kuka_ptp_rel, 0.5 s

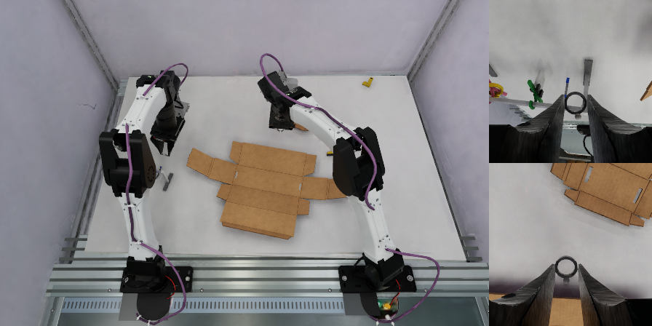R joints 31 131 115 -47 20 35, 475 -65 76, 55 -7 -83, -15 -99 -1, 23. L joints -5 123 110 -79 -8 10, 375 303 94, -3 13 -99, -25 -96 -12, 23. Camera -167 21 946, 50 4 -87, 0 -100 -4

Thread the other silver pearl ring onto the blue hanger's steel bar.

R: PTP_REL {A1 0.18, A2 1.06, A3 -4.38, A4 5.18, A5 0.13, A6 0.20}
R: GRIP(0.0)
L: PTP_REL {A1 2.10, A2 4.18, A3 -4.38, A4 7.01, A5 0.75, A6 1.23}
L: GRIP(0.0)
